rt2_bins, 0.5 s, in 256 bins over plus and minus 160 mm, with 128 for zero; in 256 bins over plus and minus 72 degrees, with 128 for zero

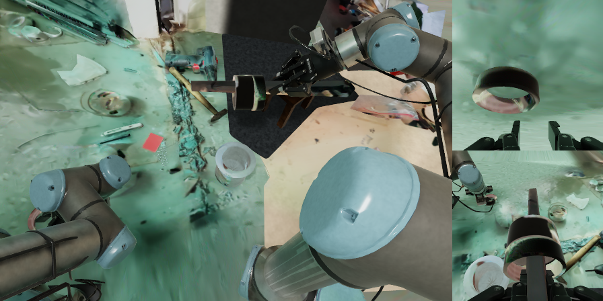R 509 -211 280, 0 71 -71, 100 0 0, 23. L 220 384 27, -24 71 -66, -95 -32 0, 38. Camera 11 5 866, 46 -12 -88, -5 -99 11

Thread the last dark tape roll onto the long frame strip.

0 128 128 128 128 128 128 254 128 127 125 128 128 128 145
